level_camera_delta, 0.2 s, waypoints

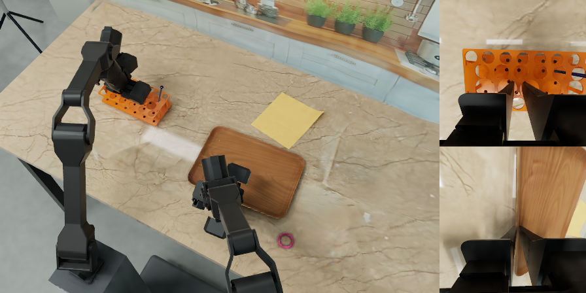R 34 1011 441, 16 90 40, 36 -43 83, 4. L -284 986 785, 11 97 23, 88 1 -47, 10. Camera 1036, 0 86 52, 100 0 0

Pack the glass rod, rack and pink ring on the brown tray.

R488499505500500500496 L500500500500500500490
